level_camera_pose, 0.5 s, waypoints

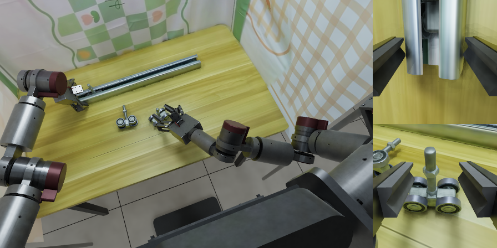R -97 877 424, -59 50 63, 73 0 68, 46. L -430 926 516, 3 93 37, 34 34 -88, 59. Camera 954, 0 92 39, 100 0 0
R476719356441550563573500568046 L393731379503593537534534412059

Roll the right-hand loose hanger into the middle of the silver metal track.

R474720356444551566576500565020 L393731379503593537534534412052
